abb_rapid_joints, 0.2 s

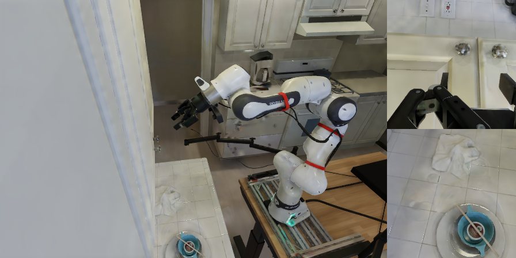R joints 15 -34 -30 -125 -8 149 -12, 547 -187 595, 81 -4 -59, 5 100 -1, 68. Camera 656 510 1082, -21 -77 -60, -96 26 0
MoveAbsJ [15.2,-34.4,-29.9,-125.1,-7.8,148.6,-11.8], vmax, fine, tool0;
g_MoveTo 67.9;

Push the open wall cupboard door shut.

MoveAbsJ [13.2,-36.3,-28.2,-127.7,-8.7,148.9,-9.9], vmax, fine, tool0;
g_MoveTo 87.6;
